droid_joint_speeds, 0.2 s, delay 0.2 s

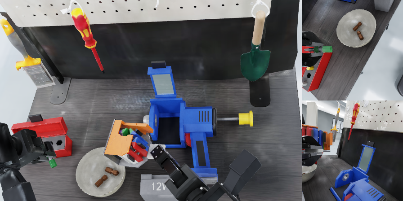R joints -22 -44 77 -96 -122 -20 17, 430 -49 165, 72 67 -17, 1 -27 -96, 7. L joints -41 57 -73 -101 -49 -9 -53, 431 227 133, 31 -10 -95, -46 85 -24, 13. Camera 154 -200 856, 49 23 -84, 12 -97 -19

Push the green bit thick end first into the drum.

[0.00, 0.00, 0.00, 0.00, 0.00, 0.00, 0.00, 1.00, 0.14, 0.20, -0.02, -0.48, -0.61, 0.30, 0.26, 1.00]
